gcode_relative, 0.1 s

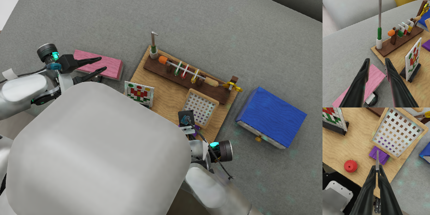R 216 -63 133, 46 28 -84, 61 -79 7, 3. L 251 185 141, 79 -51 -34, -54 -84 0, 23. Camera 114 -53 1007, 14 8 -99, 49 -87 0

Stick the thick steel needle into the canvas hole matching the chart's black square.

T1 G91 G1 X9.9 Y-5.9 Z-4.7 A-5.1 B-3.4 C-4.4 S0.0
T2 G91 G1 X0.0 Y0.0 Z0.0 A0.0 B0.0 C0.0 S23.1
